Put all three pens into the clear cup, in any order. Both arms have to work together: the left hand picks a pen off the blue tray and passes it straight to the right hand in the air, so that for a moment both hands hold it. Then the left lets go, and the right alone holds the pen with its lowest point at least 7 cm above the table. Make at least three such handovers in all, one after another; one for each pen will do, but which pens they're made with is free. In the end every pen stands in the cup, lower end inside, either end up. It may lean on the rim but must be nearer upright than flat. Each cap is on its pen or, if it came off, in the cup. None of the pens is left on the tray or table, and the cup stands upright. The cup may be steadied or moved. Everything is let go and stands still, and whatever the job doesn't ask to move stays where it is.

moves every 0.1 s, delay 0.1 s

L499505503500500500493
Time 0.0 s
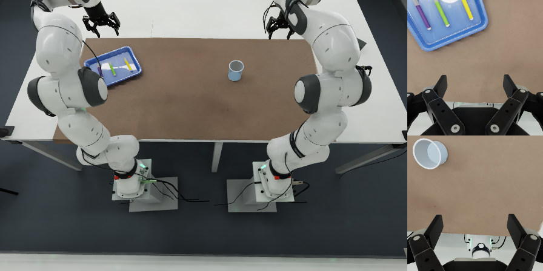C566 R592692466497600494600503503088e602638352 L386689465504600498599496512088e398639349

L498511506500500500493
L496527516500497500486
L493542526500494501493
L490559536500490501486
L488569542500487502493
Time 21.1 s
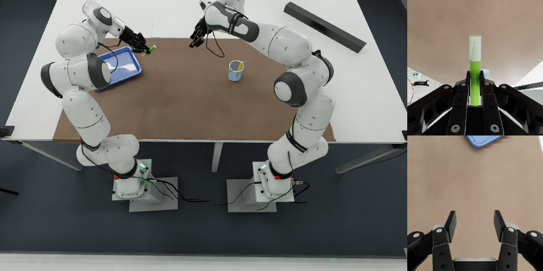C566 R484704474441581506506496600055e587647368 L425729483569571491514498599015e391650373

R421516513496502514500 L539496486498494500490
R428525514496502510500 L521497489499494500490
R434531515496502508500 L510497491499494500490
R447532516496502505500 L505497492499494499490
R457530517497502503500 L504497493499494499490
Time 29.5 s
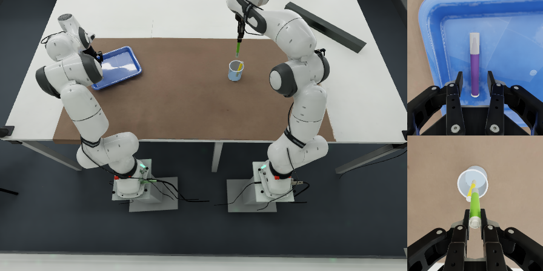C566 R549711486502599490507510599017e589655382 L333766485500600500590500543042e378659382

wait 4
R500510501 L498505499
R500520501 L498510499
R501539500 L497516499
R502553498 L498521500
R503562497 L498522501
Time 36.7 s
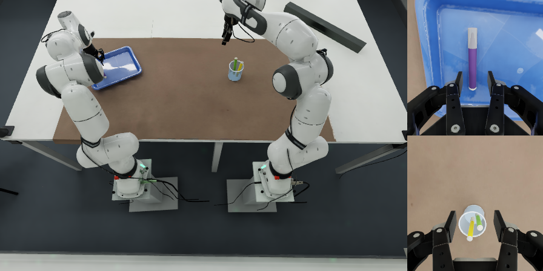C566 R527711485479598497505505600055e589652377 L337763485504600499584498554042e380658381

L494508503501502504500
L494506504501502504500
L494505504501502504500
L494505504501502504500
L494506504501501503500
L496505504
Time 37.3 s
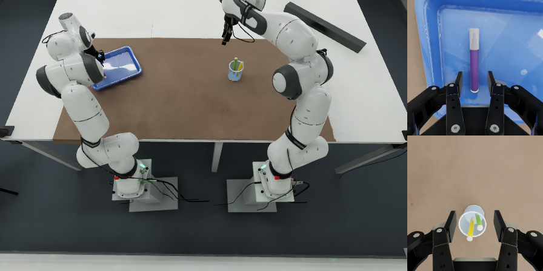C566 R527711485479598497505505600055e589652377 L336764485502600499585499553042e380658381

L498505503
L500504503
L501502502
hold
hold
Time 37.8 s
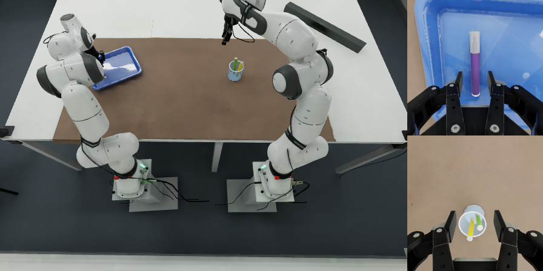C566 R527711485479598497505505600055e589652377 L336766486500600500585500552042e380659382

hold
hold
hold
hold
hold
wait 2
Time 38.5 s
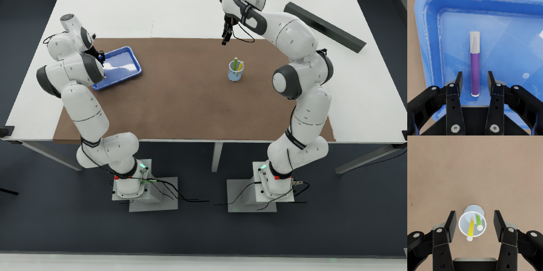C566 R527711485479598497505505600055e589652377 L336766486501600500585499553042e379659382

hold
L499504501
L498510501
L498516501500500501500
L498522501
L499523501
L500522500
L501516499
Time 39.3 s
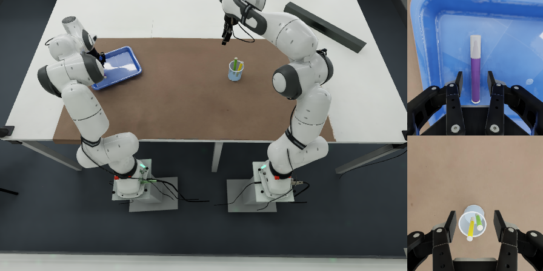C566 R527711485479598497505505600055e589652377 L335770486500600500585500553042e379660383

L501512498
L501507498
L501504497
L501503497
L501503497
L501503497
L501503497
L501503497500500500460
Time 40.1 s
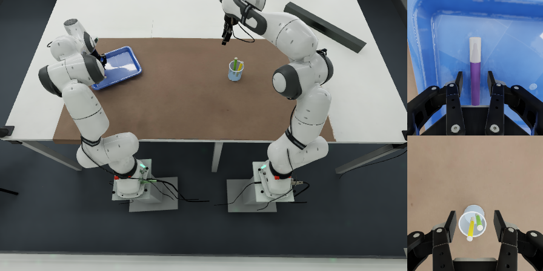C566 R527711485479598497505505600055e589652377 L335773487500600500585500553042e378662385

L501502498500500500460
L501501498500500500460
L501499499500500500476
L500499499500500500485
L501499499500500500485
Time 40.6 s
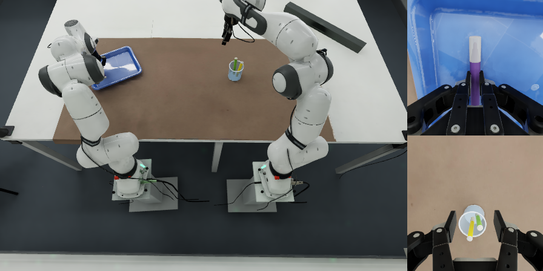C566 R527711485479598497505505600055e589652377 L335774486500600500585500553015e378661384

L500499499500500500485
hold
L500492499
L500486499
L501467499500499500490
L503450498499498499490
L513432495495492494490
L523420494492487489490
L540422496491483485490
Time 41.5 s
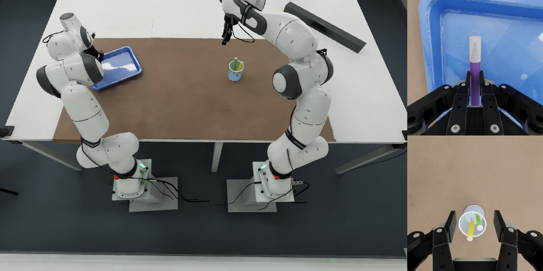C566 R527711485479598497505505600055e589652377 L336762485501600499582500557015e380658381

L555430498490481482490
L569447499490480481490
L578459499490479480490
L584470499489479480490
L586476496489479480490
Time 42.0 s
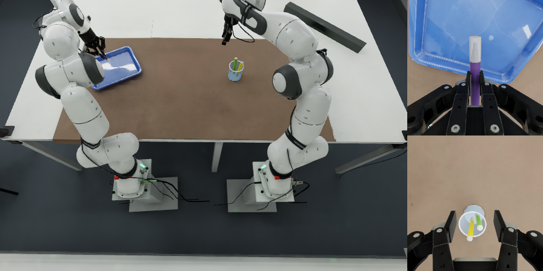C566 R527711485479598497505505600055e589652377 L357739483523597490563493578015e382655378

R494499499 L587479495489480480490
R487498498 L588480493490480480490
R467494496501500505500 L589481490490480479490
R449491494501501510500 L590482487490479479490
R430486493502502516500 L589483485489479480490
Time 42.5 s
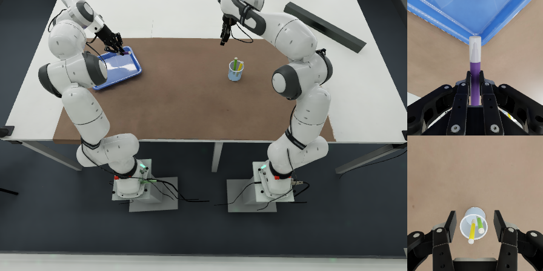C566 R523711484477597496505505600055e589652377 L389734483548587488536493593015e386653377

R419484493503502520500 L588483486490479481490
R414485493503502522500 L588485488492481483490
R413487492503502523500 L588487488494483485490
R413492492503503523500 L581489489497489490490
R413496492503503523500 L574490489499494494490
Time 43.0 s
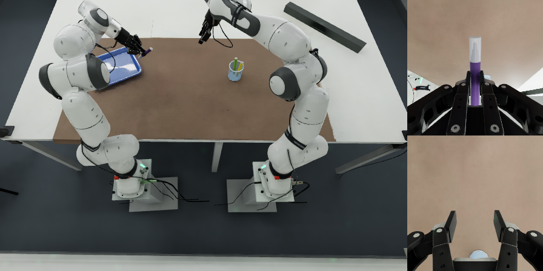C566 R496705481455589499504503600055e586652377 L418731480566575491513500599015e391649372

R413504493503503522500 L556489492500497496490
R413510494503502522500 L541489496501498496490
R421522497502501516500 L523489499501498496490
R429531500502500511500 L512490501502498496490
R443532504501500506500 L507490502502498496490
